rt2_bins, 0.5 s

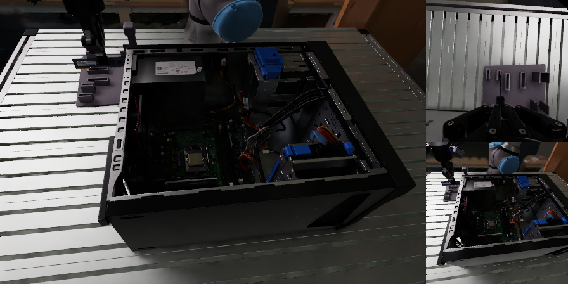R 217 -281 105, 0 1 -100, -100 -3 0, 2. Camera 774 -113 483, -60 13 -79, 13 99 6

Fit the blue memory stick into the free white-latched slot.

0 128 128 158 128 128 126 254
